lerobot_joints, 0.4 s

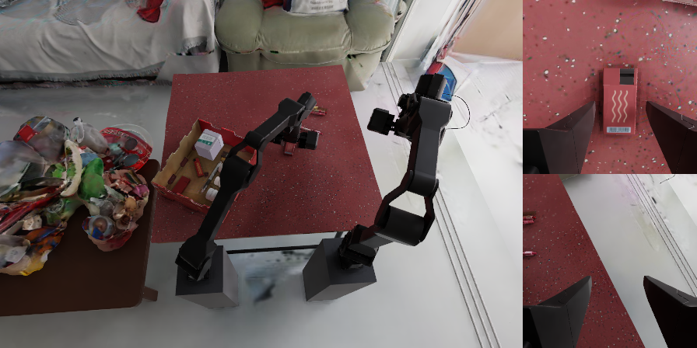R joints -27 81 78 -57 0 0, 308 -386 221, 45 -23 -86, -45 -89 1, 50. L joints -39 145 129 -63 -4 -22, 423 -95 28, 20 -6 -98, -29 -96 0, 48. Camera -174 43 879, 49 -2 -87, -6 -100 -1
{"right_j1.pos": -26.6, "right_j2.pos": 80.6, "right_j3.pos": 78.0, "right_j4.pos": -56.9, "right_j5.pos": 0.5, "right_j6.pos": -0.2, "right_grip.pos": 59, "left_j1.pos": -38.6, "left_j2.pos": 144.5, "left_j3.pos": 128.7, "left_j4.pos": -62.9, "left_j5.pos": -4.2, "left_j6.pos": -21.6, "left_grip.pos": 56}

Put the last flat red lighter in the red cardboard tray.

{"right_j1.pos": -26.6, "right_j2.pos": 80.6, "right_j3.pos": 78.0, "right_j4.pos": -56.9, "right_j5.pos": 0.5, "right_j6.pos": -0.2, "right_grip.pos": 59, "left_j1.pos": -38.5, "left_j2.pos": 145.4, "left_j3.pos": 128.1, "left_j4.pos": -61.5, "left_j5.pos": -4.1, "left_j6.pos": -21.1, "left_grip.pos": 0}
